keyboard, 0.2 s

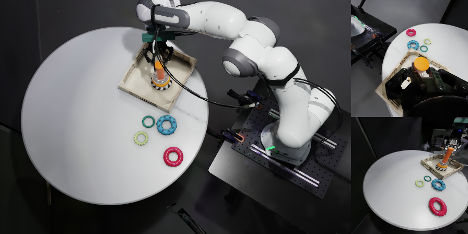R -71 1255 605, 7 71 -70, -100 0 -10, 39. Camera 1419, 0 96 29, 100 0 0

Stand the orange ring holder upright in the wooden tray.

> x14
